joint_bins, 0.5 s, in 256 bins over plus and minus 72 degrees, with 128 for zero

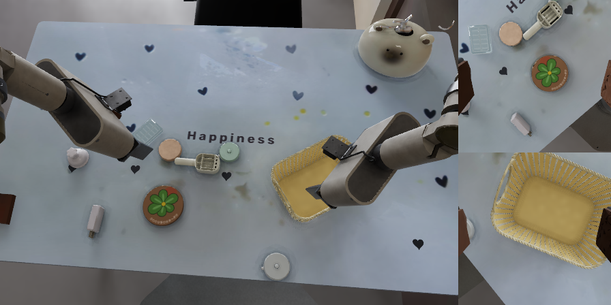R joints 0 45 -109 86 72 13, 424 -192 222, 19 25 -95, 79 -61 0, 84. L joints -10 56 -110 -92 79 -31, 461 160 288, 18 -19 -97, -71 -70 0, 84. Camera 196 -57 849, 39 7 -92, 5 -100 -5

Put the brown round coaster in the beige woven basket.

121 159 155 133 127 87 106 149 124 128 142 126 152 107
